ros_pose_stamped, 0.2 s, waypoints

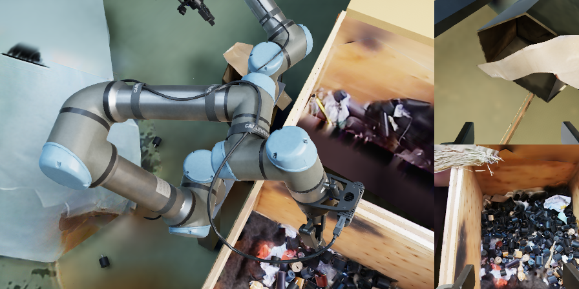R 370 -299 1365, 50 -2 -87, -4 -100 0, 87. L -420 630 738, 76 -3 -65, -42 75 -52, 87. Camera 238 -588 2197, -20 38 -90, 89 46 0
right_pose: {position: {x: 0.3698, y: -0.2990, z: 1.3651}, orientation: {x: 0.966, y: -0.018, z: 0.259, w: 0.003}}
right_gripper: {position: 0.0874}
left_pose: {position: {x: -0.4202, y: 0.6304, z: 0.7383}, orientation: {x: -0.316, y: 0.852, z: -0.162, w: 0.384}}
left_gripper: {position: 0.0869}

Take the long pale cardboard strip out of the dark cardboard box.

left_pose: {position: {x: -0.4214, y: 0.6318, z: 0.7333}, orientation: {x: -0.325, y: 0.846, z: -0.162, w: 0.389}}
left_gripper: {position: 0.0876}
